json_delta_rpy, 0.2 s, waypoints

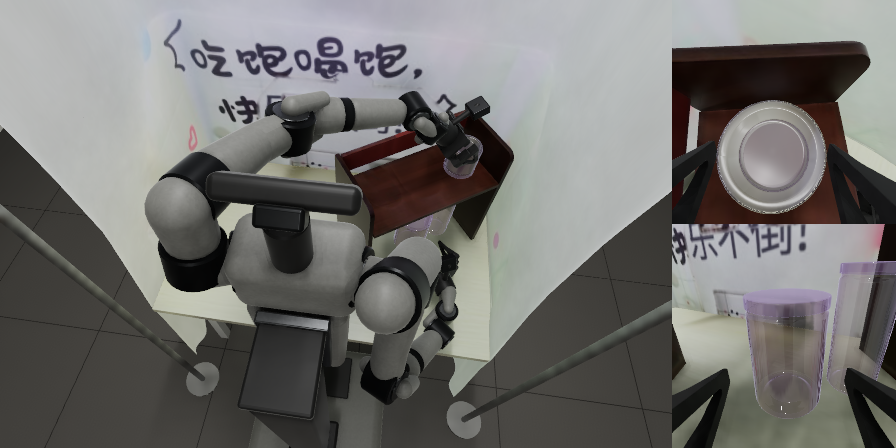R 324 -273 96, 90 43 4, 43 -90 -1, 89. L 479 -318 357, 32 -64 -70, -89 -45 1, 89. Camera -276 -96 1112, 54 7 -84, 14 -99 0

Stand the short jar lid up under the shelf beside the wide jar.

{"right": {"position": {"x": -9.4, "y": -5.3, "z": 1.9}, "rotation": {"roll": 0.3, "pitch": -1.1, "yaw": -0.6}, "grip": 1.00}, "left": {"position": {"x": 1.2, "y": -3.9, "z": -8.0}, "rotation": {"roll": 0.4, "pitch": -0.1, "yaw": -0.1}, "grip": 1.00}}
